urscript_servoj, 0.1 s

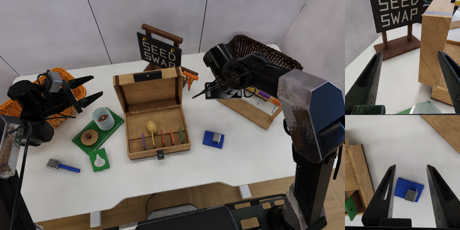R joints 20 121 -93 44 -8 27, 403 -212 147, 35 -3 -94, -14 -99 -2, 40. L joints 2 135 -64 -62 -67 7, 483 180 190, 39 -92 -6, -92 -39 0, 70. Camera 45 7 757, 46 -9 -89, -18 -98 0
servoj([0.3565, 2.1116, -1.6209, 0.7658, -0.1418, 0.4666]) # right
rq_move(151) # right
servoj([0.0263, 2.3567, -1.1166, -1.0829, -1.1678, 0.1283]) # left
rq_move(72) # left

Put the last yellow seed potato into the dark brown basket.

servoj([0.4496, 2.1228, -1.6179, 0.7468, -0.1555, 0.4804]) # right
rq_move(152) # right
rq_move(71) # left
